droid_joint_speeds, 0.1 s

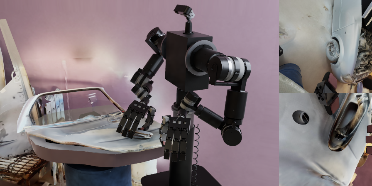R joints 137 -110 -146 -56 -11 4 21, 427 211 191, -15 83 -53, 99 15 -4, 108, tips -34 87 165, 44 203 221, 39 230 197, 38 248 165. L joints 82 83 124 115 83 -94 118, 349 481 208, 93 1 -36, 12 -95 28, 122, tips -34 -91 164, 69 -223 214, 64 -250 188, 61 -267 155. Camera 949 1674 999, -32 -88 -34, -94 34 0

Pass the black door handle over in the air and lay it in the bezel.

[-0.01, 0.06, -0.04, -0.17, 0.05, 0.11, -0.02, 0.07, 0.000, 0.000, 0.000, 0.000, 0.000, 0.000, 0.000, 0.000, 0.000, 0.000, 0.000, 0.000, 0.00, 0.00, 0.00, 0.00, 0.00, 0.00, 0.00, 0.00, 0.000, 0.000, 0.000, 0.000, 0.000, 0.000, 0.000, 0.000, 0.000, 0.000, 0.000, 0.000]
